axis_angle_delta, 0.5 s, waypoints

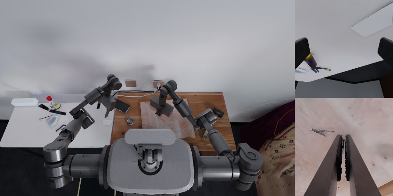R 445 -69 52, -2 3 -100, 59 81 1, 3. L 452 371 78, -36 35 -87, -71 -71 0, 93. Camera -123 -4 1251, 51 3 -86, 2 -100 -2

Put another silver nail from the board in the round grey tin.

right position: -3.3 14.9 0.0; rotation: 0.31 0.08 -0.95 36.7; gripper: 0.0
left position: 0.0 0.3 0.0; rotation: 0.54 -0.19 0.82 0.7; gripper: 9.4
